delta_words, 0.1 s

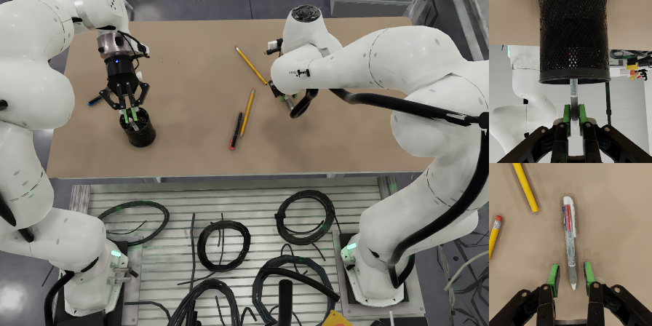R 152 1021 701, -1 100 0, 93 1 36, 32. L -293 907 545, 19 45 -87, 98 0 22, 10. Camera 1049, 1 91 42, 100 -1 0

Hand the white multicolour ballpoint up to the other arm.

R down 12 away 2 tipaway 0 close 1 L left 1 down 14 near 1 tipaway 0 close 10
